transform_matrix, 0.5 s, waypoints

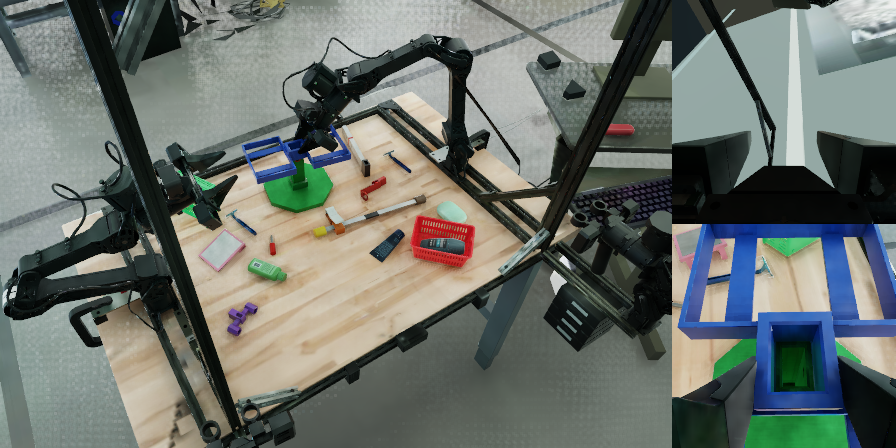R 181 -28 157, 11 69 -71, 98 -17 -1, 42. L -36 245 370, -16 -92 36, 95 -4 30, 56. Camera -791 462 1036, 57 -36 -74, -53 -85 0
right matrix: 0.131 0.985 0.114 0.181 0.702 -0.173 0.691 -0.028 0.700 -0.010 -0.714 0.157; gripper: 0.042
left matrix: 0.262 0.952 -0.158 -0.036 -0.393 -0.044 -0.919 0.245 -0.882 0.303 0.362 0.370; gripper: 0.056

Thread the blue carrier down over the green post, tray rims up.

right matrix: 0.134 0.985 0.113 0.181 0.700 -0.174 0.693 -0.027 0.701 -0.014 -0.713 0.149; gripper: 0.000
left matrix: 0.261 0.952 -0.160 -0.036 -0.394 -0.047 -0.918 0.245 -0.881 0.303 0.363 0.370
